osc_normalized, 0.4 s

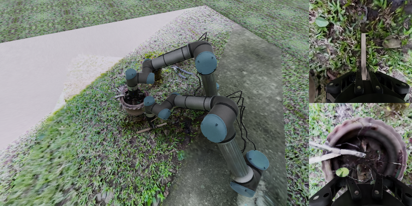R 628 -332 137, 0 1 -100, -100 8 0, 67. L 528 -146 20, -3 9 -100, -13 99 10, 18. Camera 645 492 1130, -13 -62 -78, -98 21 0

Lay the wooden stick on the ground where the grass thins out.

[0.000, 0.001, 0.110, 0.000, 0.000, 0.000, -0.55, -0.001, 0.002, 0.093, 0.000, 0.000, 0.000, 0.99]
